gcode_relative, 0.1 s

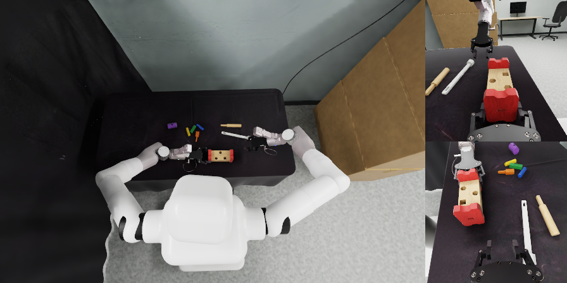R 409 -249 64, 11 76 -64, 99 -17 -2, 42. L 351 -21 42, -2 -97 -26, -100 2 -1, 60. Camera 19 -23 1189, 35 -2 -94, -4 -100 1

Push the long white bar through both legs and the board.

T1 G91 G1 X6.6 Y-5.3 Z0.4 A-1.8 B0.3 C-0.8 S40.7
T2 G91 G1 X0.0 Y0.0 Z0.0 A0.0 B0.0 C0.0 S19.3
